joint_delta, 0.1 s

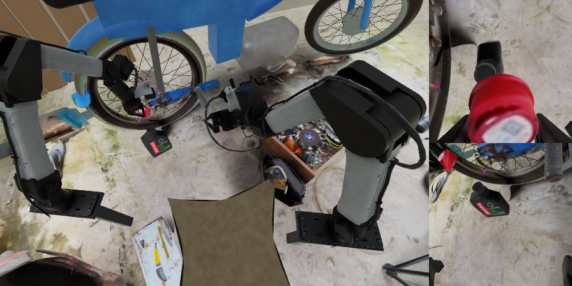R joints 41 116 53 26 -16 17, 336 -41 460, 39 72 -58, 63 -66 -40, 96. L joints -11 127 80 -36 7 46, 408 301 385, 9 -15 -98, -84 -54 0, 49. Camera -85 -106 1034, 48 10 -87, 11 -99 -6

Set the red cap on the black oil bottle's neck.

R502500485487519471501 L513552557452456501459
